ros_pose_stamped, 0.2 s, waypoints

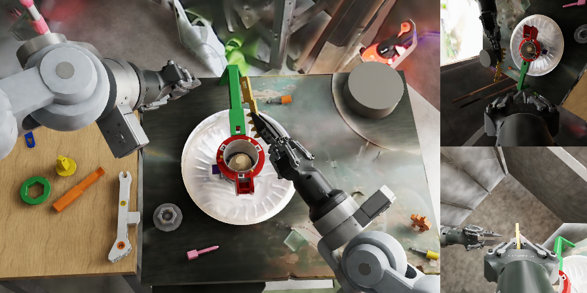R 519 35 195, 74 66 16, 53 -41 -74, 8. L 544 143 233, 51 -41 -75, -27 76 -59, 24. Camera 92 60 959, 43 4 -90, 8 -100 0
right_pose: {position: {x: 0.5191, y: 0.0346, z: 0.1951}, orientation: {x: -0.647, y: 0.040, z: -0.537, w: 0.540}}
right_gripper: {position: 0.0081}
left_pose: {position: {x: 0.5436, y: 0.1434, z: 0.2327}, orientation: {x: -0.213, y: 0.912, z: -0.274, w: 0.218}}
left_gripper: {position: 0.0239}

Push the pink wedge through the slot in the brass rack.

right_pose: {position: {x: 0.5202, y: 0.0238, z: 0.1971}, orientation: {x: -0.666, y: -0.005, z: -0.568, w: 0.484}}
right_gripper: {position: 0.0000}
left_pose: {position: {x: 0.5539, y: 0.1698, z: 0.2033}, orientation: {x: -0.252, y: 0.896, z: -0.326, w: 0.163}}
left_gripper: {position: 0.0238}
